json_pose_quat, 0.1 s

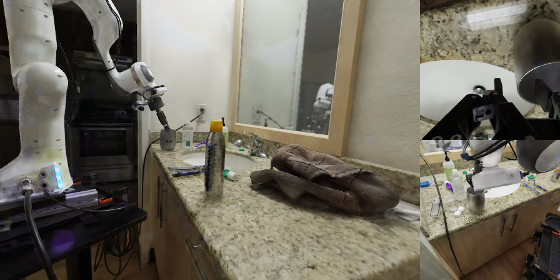R 511 -10 118, 26 -34 -90, 72 69 -6, 44. Camera -213 -811 219, 80 58 -14, 59 -80 4
{"arm": {"position": [0.511, -0.010, 0.118], "rotation": [0.190, 0.376, 0.900, -0.112], "gripper": 0.044}}

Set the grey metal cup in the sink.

{"arm": {"position": [0.514, -0.013, 0.106], "rotation": [0.192, 0.378, 0.900, -0.106]}}
